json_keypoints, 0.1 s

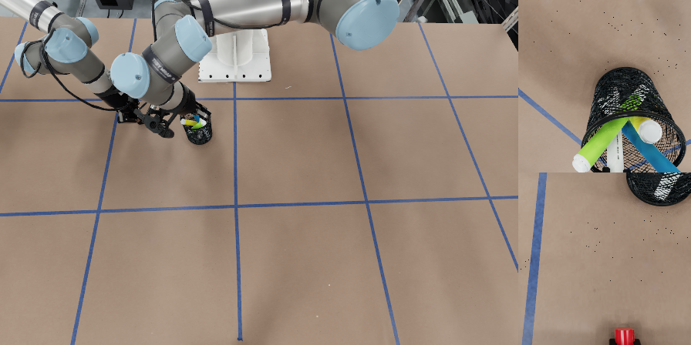R 292 -311 19, 0 26 -97, 100 -1 0, 17. L 337 -97 117, -37 31 -87, -65 -76 0, 15. Camera 850 1 807, -41 8 -91, 6 100 6
{"right": {"points": [291.1, -341.4, 134.7, 272.9, -310.4, 18.6, 310.3, -310.9, 18.7]}, "left": {"points": [381.9, -134.8, 221.7, 326.0, -110.8, 116.7, 348.7, -84.0, 116.7]}}

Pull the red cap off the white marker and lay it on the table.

{"right": {"points": [291.5, -341.6, 134.7, 280.1, -310.7, 18.8, 303.6, -311.0, 18.8]}, "left": {"points": [381.6, -135.0, 221.6, 329.7, -106.2, 116.7, 344.5, -88.7, 116.7]}}
